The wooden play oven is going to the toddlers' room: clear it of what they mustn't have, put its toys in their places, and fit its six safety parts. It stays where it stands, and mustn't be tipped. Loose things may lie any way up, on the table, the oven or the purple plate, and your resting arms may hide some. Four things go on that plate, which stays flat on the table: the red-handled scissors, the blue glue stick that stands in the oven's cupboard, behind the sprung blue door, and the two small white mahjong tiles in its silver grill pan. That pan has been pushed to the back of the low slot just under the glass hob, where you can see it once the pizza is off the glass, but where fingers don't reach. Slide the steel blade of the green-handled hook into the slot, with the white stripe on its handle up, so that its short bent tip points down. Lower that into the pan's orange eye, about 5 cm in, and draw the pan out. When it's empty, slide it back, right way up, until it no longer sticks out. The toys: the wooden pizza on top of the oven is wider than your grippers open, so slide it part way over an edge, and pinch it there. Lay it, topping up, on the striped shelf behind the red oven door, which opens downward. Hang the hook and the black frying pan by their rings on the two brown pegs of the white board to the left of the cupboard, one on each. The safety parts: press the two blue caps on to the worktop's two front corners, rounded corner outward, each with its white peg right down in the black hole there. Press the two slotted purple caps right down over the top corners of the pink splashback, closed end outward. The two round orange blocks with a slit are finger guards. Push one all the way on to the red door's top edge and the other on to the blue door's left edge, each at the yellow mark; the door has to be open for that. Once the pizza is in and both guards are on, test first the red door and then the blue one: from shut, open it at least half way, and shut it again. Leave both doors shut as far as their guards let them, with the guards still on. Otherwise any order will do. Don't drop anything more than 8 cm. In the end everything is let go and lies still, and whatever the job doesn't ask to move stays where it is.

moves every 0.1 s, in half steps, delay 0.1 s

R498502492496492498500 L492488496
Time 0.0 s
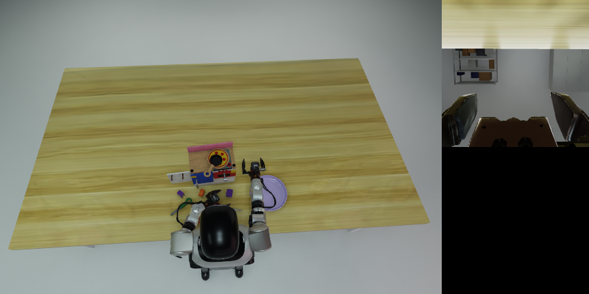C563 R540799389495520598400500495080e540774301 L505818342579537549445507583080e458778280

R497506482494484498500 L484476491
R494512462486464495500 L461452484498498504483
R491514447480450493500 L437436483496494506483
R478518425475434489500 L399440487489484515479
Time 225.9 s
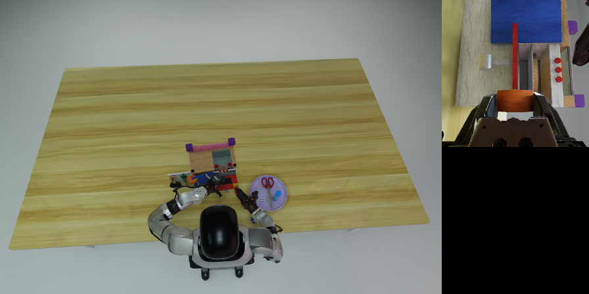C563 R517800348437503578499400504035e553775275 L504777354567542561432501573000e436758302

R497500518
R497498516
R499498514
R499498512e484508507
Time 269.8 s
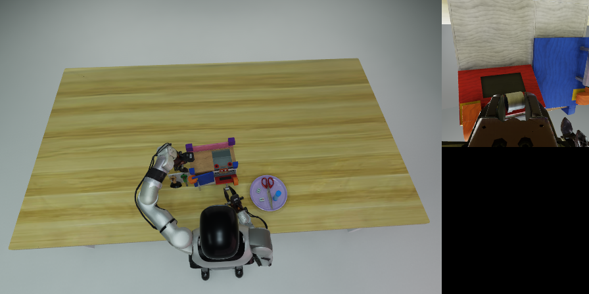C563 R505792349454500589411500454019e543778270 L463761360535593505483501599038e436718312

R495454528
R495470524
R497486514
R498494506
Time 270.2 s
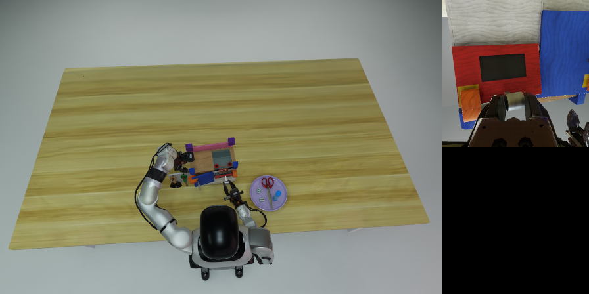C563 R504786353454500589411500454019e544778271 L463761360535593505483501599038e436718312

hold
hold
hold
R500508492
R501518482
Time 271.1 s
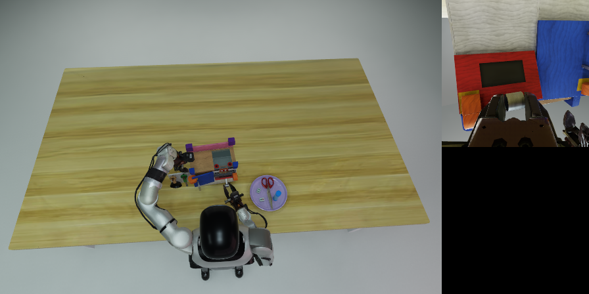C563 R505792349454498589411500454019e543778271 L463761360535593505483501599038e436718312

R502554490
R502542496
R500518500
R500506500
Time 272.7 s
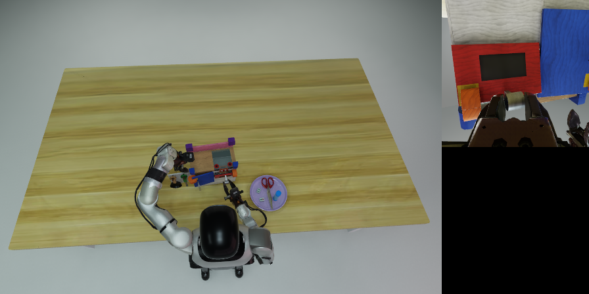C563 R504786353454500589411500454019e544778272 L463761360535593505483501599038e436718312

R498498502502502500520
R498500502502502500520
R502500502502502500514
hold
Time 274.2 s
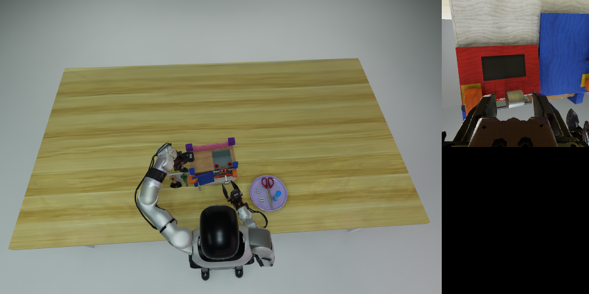C563 R506788348454501589411500454038e546777269 L463761360535593505483501599038e436718312

R469532444479464513500
R407530483476450505500
R369532508480444491500
R373538510489446481500
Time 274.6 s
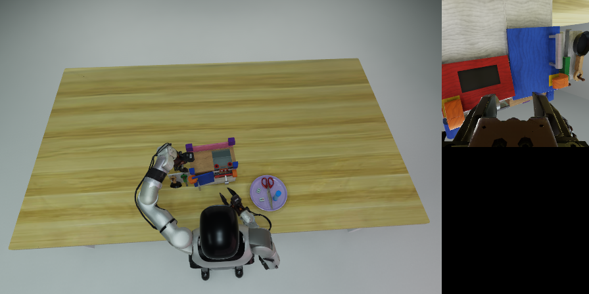C563 R493792344430509570429492430038e547776273 L463761360535593505483501599038e436718312

R396536507497454480500
R416532506501460480500
R444524503501472486500
R462518502501480488500
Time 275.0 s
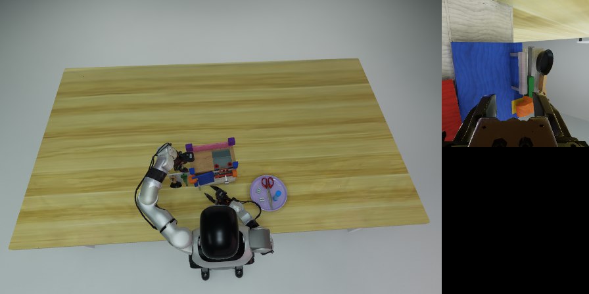C563 R479796345417515554445499417038e544778283 L463761360535593505483501599038e436718312

R482512501498490494500
R492506502
R498500502
R498498502
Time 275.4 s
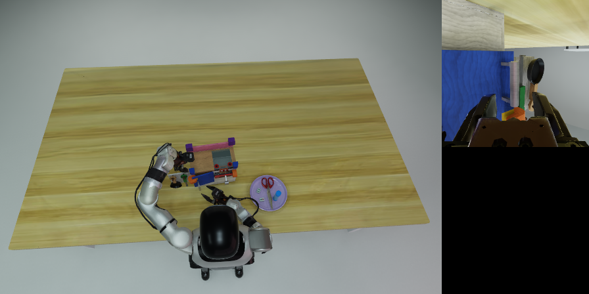C563 R477798345416518551448500414038e543778286 L463761360535593505483501599038e436718312

R498496502
R498494504
R498496504
R498496502
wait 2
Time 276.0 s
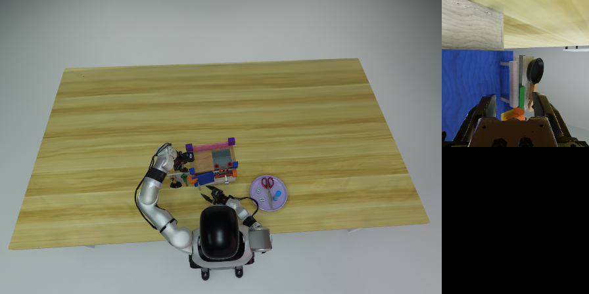C563 R477797345415518550449500414038e542778287 L463761360535593505483501599038e436718312

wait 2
R490502507
R479504513
R469508520
R467512520
R471512517
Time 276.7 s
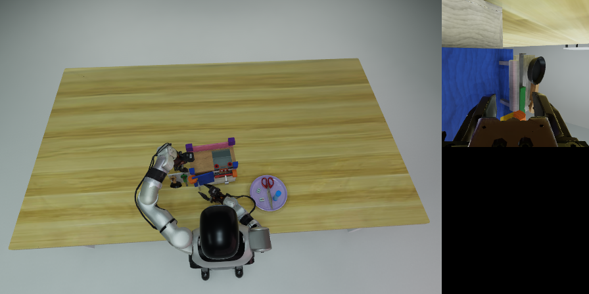C563 R471797349415517550449500414038e538778290 L463761360535593505483501599038e436718312

R482512509
R492508504
R496504500
R498502500502500500480
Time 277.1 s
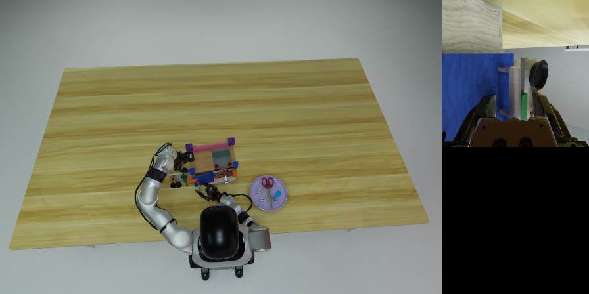C563 R470799350416518551449499414038e536777292 L463761360535593505483501599038e436718312

R496500500502500500480
R496500498502498500488
hold
hold
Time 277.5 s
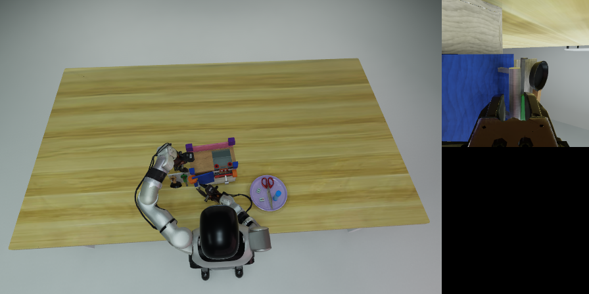C563 R469798350415517551449500414019e536777292 L463761360535593505483501599038e436718312

hold
hold
R502500500500500500487
R502500500500500500487
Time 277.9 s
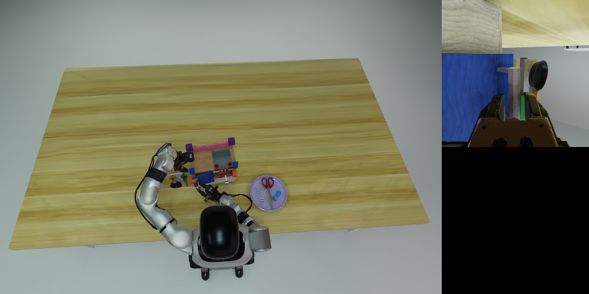C563 R470799350415517551449500414012e536777292 L463761360535593505483501599038e436718312

R500500500500500500493
R500500500500500500495
R500500500500500500495
R500500500500500500495
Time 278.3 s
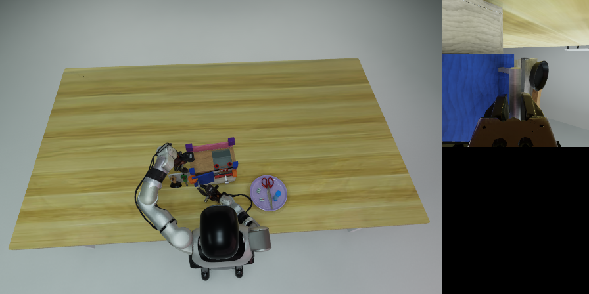C563 R470799350416517551448500414011e536777292 L463761360535593505483501599038e436718312

R506500490
R515500481
R536500466
R550500456
R564498461
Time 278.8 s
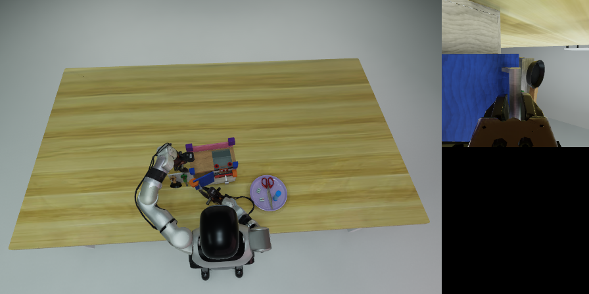C563 R475799345416517551448500414011e540778287 L463761360535593505483501599038e436718312

R570498469
R565498483
R558498493
R542498500
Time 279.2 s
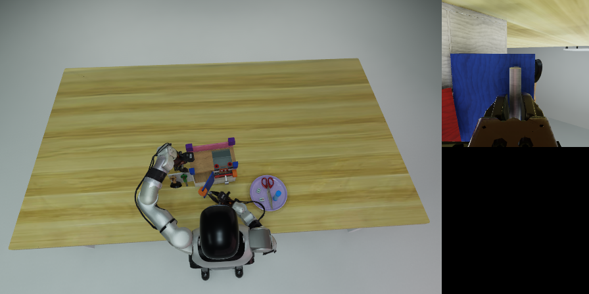C563 R486799341415517551449501414011e548777282 L463761360535593505483501599038e436718312

R532500502
R518500501
R512500501
R490500498
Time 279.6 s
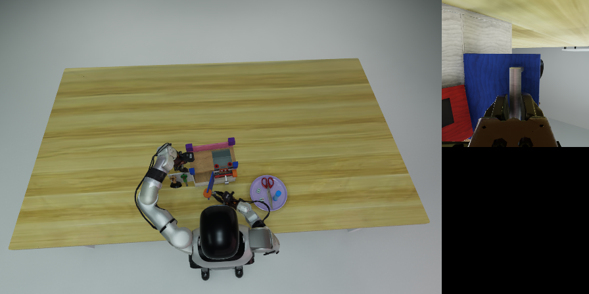C563 R489799341415517550449501414011e550776282 L463761360535593505483501599038e436718312

R472498497
R440500505
R415500514
R416500530
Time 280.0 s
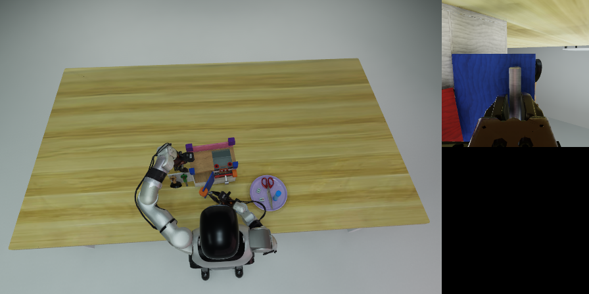C563 R480799342415517550449500414011e545777284 L463761360535593505483501599038e436718312

R430500539
R454500536
R471502529
R487500513
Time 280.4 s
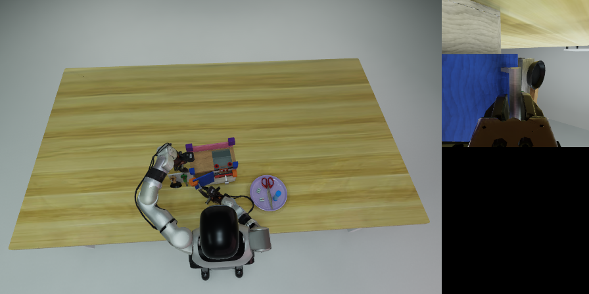C563 R470799349415517551449500414011e537778291 L463761360535593505483501599038e436718312

R496502506
hold
hold
R500500500500500500521
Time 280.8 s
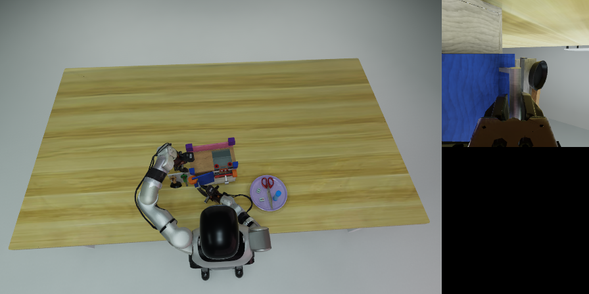C563 R470799349415517551449500414011e536777292 L463761360535593505483501599038e436718312

R500500502500500500521
R500500502498502500515
hold
hold
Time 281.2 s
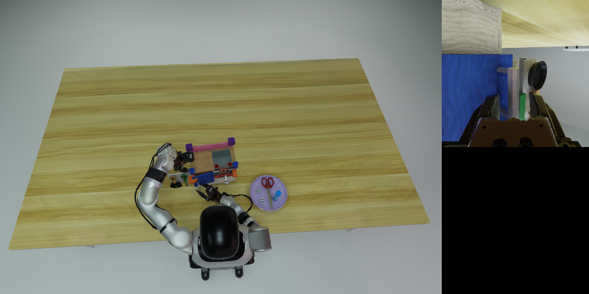C563 R470799349415518550449500414030e536777292 L463761360535593505483501599038e436718312

hold
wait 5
R512498493 L486504505504496496500
R525496485 L472508509508492492500
R546482470512500499500 L435520517519482483500
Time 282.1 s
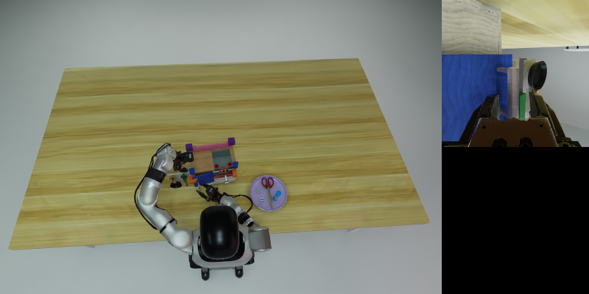C563 R472799348416518551448500414030e539778289 L460761360536593508481499598038e434719311

R562470461522502499500 L413526524527476475500
R558458459534502500500 L398528529533474472500
R546452464538502500500 L402522533535476472500
R529460475534502502500 L414516530533478478500
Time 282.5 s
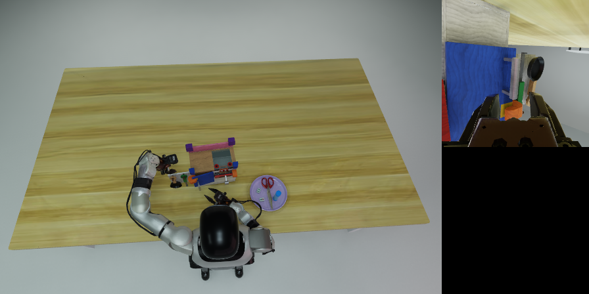C563 R482794341417511554447512416030e546777282 L443768363546584528465489593038e428725305

R523472483524502499500 L425510526529480481500
R512486493514500501500 L447502519521486485500
R506492496506500500500 L461502514515490489500
L480500507508494494500
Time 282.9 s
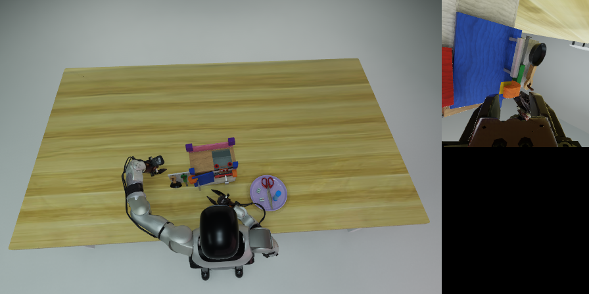C563 R484790339417505556446520418030e549777279 L433769367550575543455481587038e427730304

R504502498 L490500500
R502502498
R502504498 L498502498
R502504498 L498504498
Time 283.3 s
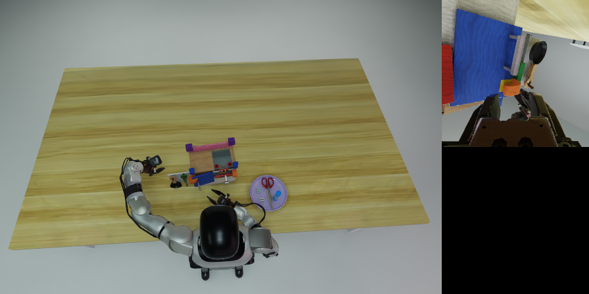C563 R484790339417505556446520418030e549777278 L432769368550574545454479586038e427731305

L496504498
L498504496
hold
hold
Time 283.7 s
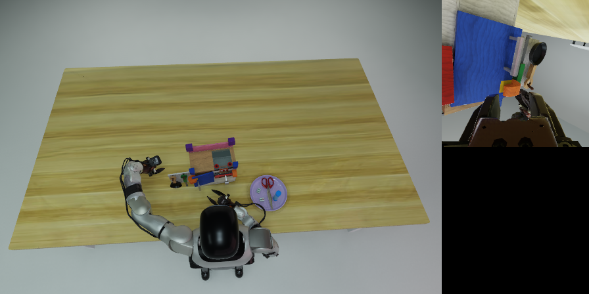C563 R485791339417505556446520418030e549777278 L431770367550574545453480586038e427731305

hold
hold
hold
hold
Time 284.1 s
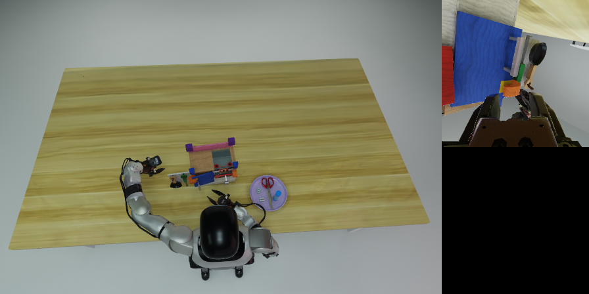C563 R485791339417505556446520418030e549777278 L431770367550574545453480586038e427731305

hold
hold
hold
hold
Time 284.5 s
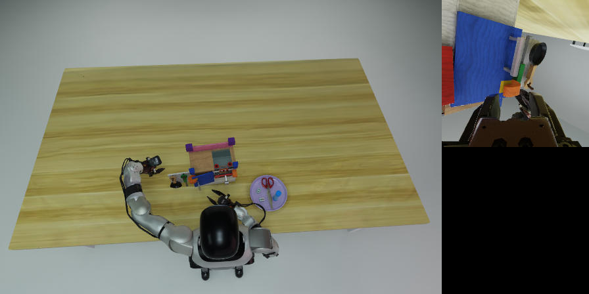C563 R485791339417505556446520418030e549777278 L431770367550574545453480586038e427731305

hold
hold
hold
hold
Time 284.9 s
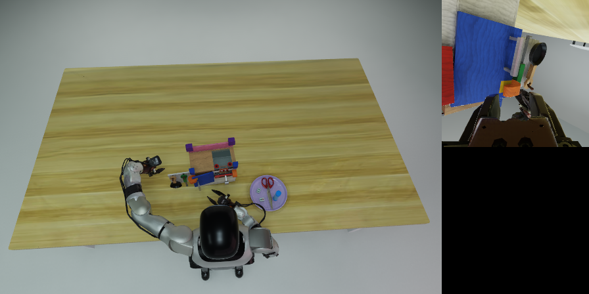C563 R485791339417505556446520418030e549777278 L431770367550574545453480586038e427731305

done
